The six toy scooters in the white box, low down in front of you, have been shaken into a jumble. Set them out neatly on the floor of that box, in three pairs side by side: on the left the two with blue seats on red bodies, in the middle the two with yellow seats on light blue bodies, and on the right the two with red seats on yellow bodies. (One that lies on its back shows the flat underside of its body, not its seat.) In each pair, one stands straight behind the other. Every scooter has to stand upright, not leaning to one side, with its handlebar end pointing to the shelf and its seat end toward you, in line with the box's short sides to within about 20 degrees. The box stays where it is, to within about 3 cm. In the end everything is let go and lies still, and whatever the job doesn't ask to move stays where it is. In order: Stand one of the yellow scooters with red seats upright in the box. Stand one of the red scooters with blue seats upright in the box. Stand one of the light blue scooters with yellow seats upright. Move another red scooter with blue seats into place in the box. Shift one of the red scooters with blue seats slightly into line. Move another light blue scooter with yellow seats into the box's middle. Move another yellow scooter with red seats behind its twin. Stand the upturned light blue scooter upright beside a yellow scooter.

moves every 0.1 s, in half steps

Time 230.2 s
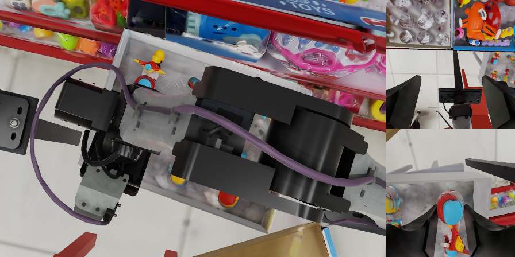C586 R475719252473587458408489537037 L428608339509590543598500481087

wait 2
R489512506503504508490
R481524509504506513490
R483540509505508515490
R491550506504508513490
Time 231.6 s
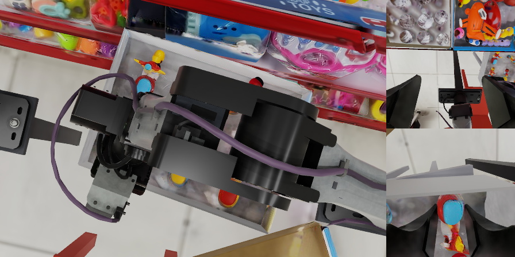C586 R477731252470586459409487538037 L428608339509590543598500481087

R492504503503504504490
R492504503501504504490
R492504503
R496504503
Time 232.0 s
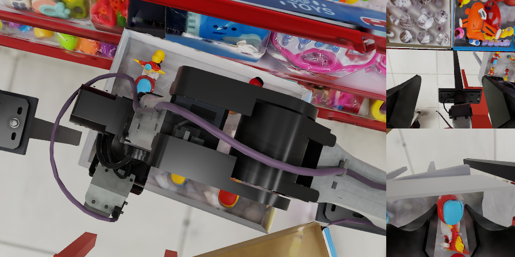C586 R476731252469586460409485539037 L428608339509590543598500481087

hold
R502504500
R504504499
R506504499
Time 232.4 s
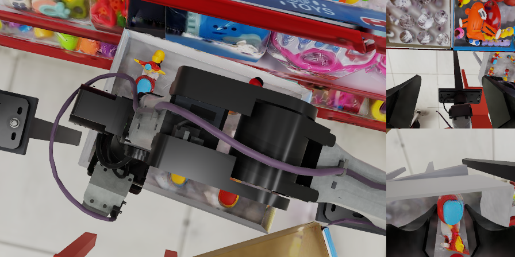C586 R475731252468586460410485540037 L428608339509590543598500481087

R506504499
R506504499
R506502499
R506502499
R506502499502500498519
R506502499500500498519
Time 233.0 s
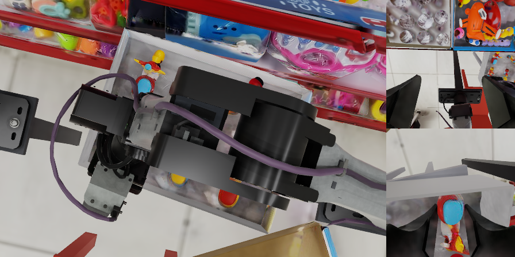C586 R475731252468586460410484540045 L428608339509590543598500481087

R506502499500500498518
hold
R496492503
R494492503
R494492503
R481474509505502507500
R470454516508506513500
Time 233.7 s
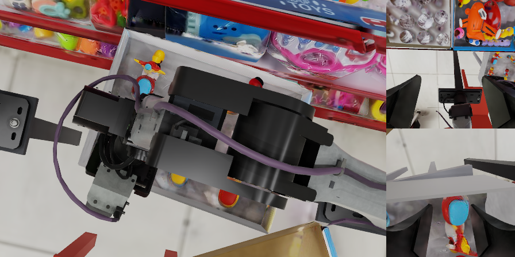C586 R477732252469586460410486540054 L428608339509590543598500481087

R486430521511518506500
R499406527514532499500
R530412541519558491500
R562432550523578480500
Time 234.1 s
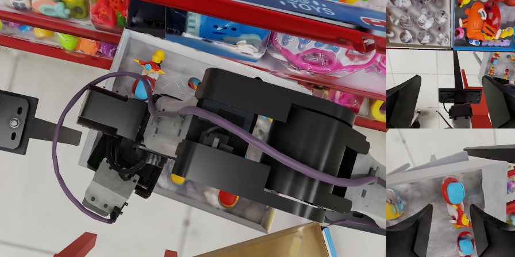C586 R482723255466589470417487553054 L428608339509590543598500481087

R607462550523598469511
R627474552524612465511
R634474555527622469507
R633470561532628476500
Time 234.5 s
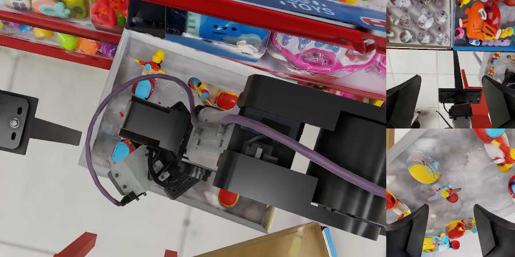C586 R506721258480598493450496587065 L428608339509590543598500481087

R631470564540630483500
R635472561542628486500
R626474556545620492500
R618476554546612496500
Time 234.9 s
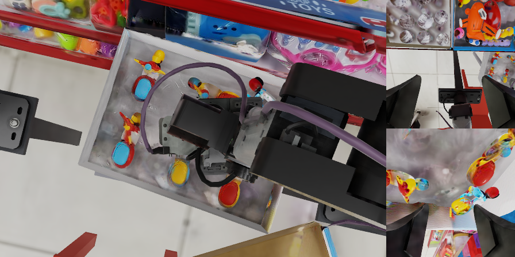C586 R532719263497599516505485599065 L428608339509590543598500481087

R594478538538584497500
R576482525528560495500
R536482520520536498500
R510484521517520503500
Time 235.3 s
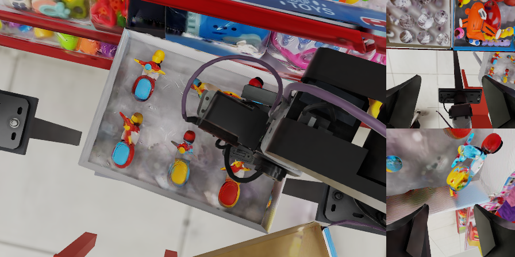C586 R545719264508597523532475591065 L428608339509590543598500481087

R494484521515512505500
R493486519515508503500
R491486520513506504500
R491486520513504504500
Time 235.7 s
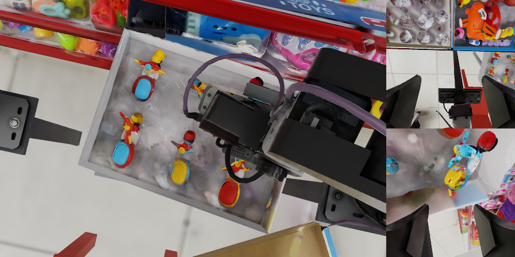C586 R545718265508596526535473590065 L428608339509590543598500481087

R493488516511502502500
R496492511506502501500
R501498504
hold
